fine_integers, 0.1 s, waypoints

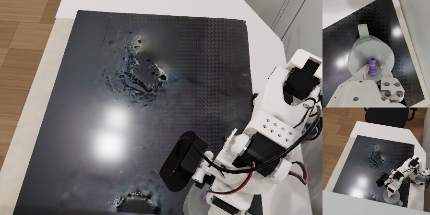R 132 205 114, 9 15 -99, 45 88 17, 21. Camera 210 260 526, 3 -45 -89, -100 -6 0
13199,20450,11380,7274,29960,2534,2091

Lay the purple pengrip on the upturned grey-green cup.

13068,20728,11353,7297,29863,2806,2242
